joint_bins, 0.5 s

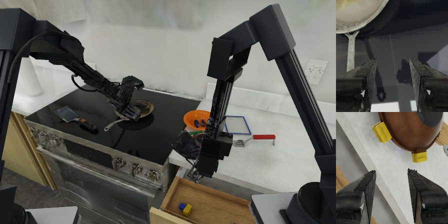R joints 50 35 51 -109 48 116, 296 -164 66, 70 -24 -67, 38 -67 64, 37. L joints -20 38 6 15 12 8, 534 128 106, 53 -15 -83, -57 -79 -23, 39. Camera -186 16 596, 84 -6 -54, -8 -100 0

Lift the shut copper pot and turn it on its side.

129 125 120 159 113 142 139 118 119 160 185 76 90 157
